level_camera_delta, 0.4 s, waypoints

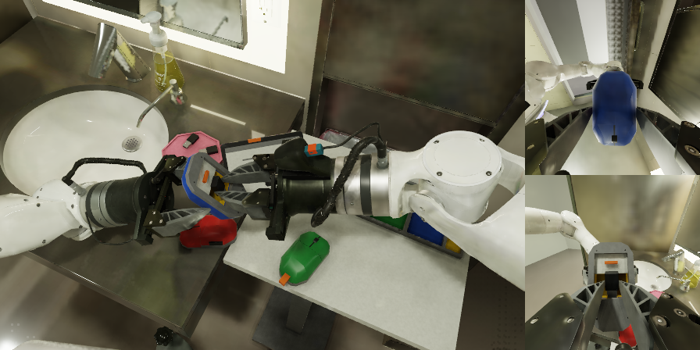R -51 445 285, -95 28 16, 16 0 99, 17. L -78 455 289, 89 -44 -13, 14 0 99, 62. Camera 705, 0 83 57, 100 0 0

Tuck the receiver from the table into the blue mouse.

R500504499498499488483 L500500500500500500459
